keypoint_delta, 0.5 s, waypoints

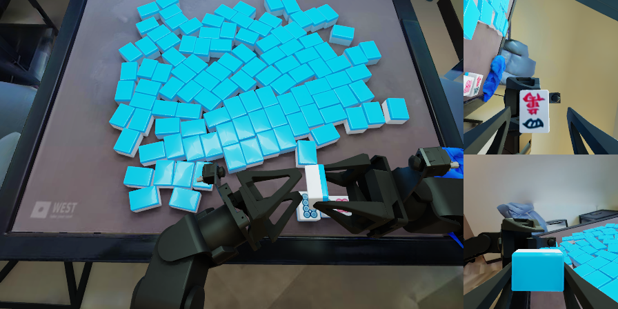R 122 340 87, -98 -15 11, 7 24 97, 50. L 83 340 87, 87 -10 48, -23 -94 23, 64. Camera 485, -1 93 37, 100 1 0

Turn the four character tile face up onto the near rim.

R498505498500499512499495491 L518501499498497501501504496
